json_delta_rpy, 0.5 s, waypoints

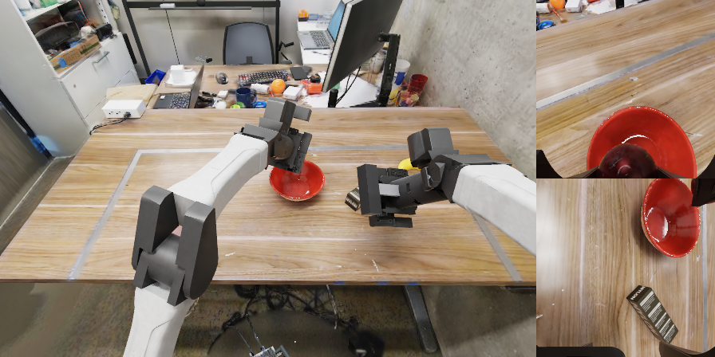R 422 -229 124, 45 33 -83, 88 0 47, 73. L 563 -11 117, 68 -33 -65, -44 -90 0, 53. Camera 25 36 634, 69 1 -73, 0 -100 -2

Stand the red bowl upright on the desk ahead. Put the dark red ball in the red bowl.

{"right": {"position": {"x": -11.8, "y": 1.5, "z": -2.3}, "rotation": {"roll": 0.9, "pitch": 1.5, "yaw": 1.1}, "grip": 1.00}, "left": {"position": {"x": 5.7, "y": -15.8, "z": -63.9}, "rotation": {"roll": 2.0, "pitch": 3.0, "yaw": 0.2}, "grip": 0.17}}
